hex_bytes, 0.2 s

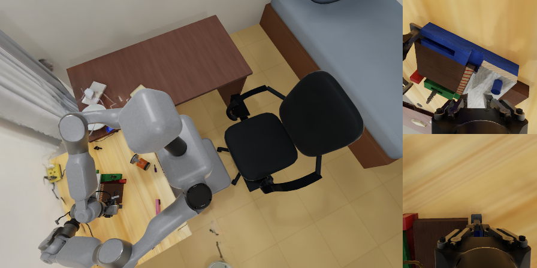R -468 1163 -53, 0 100 0, 1 0 -100, 12. L -609 1153 -6, 5 70 71, -89 35 -28, 27. Camera 1188, 0 95 31, 100 0 0

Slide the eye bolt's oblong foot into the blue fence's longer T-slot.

7C67FB7FF800800800FFF800800800800800800AC2
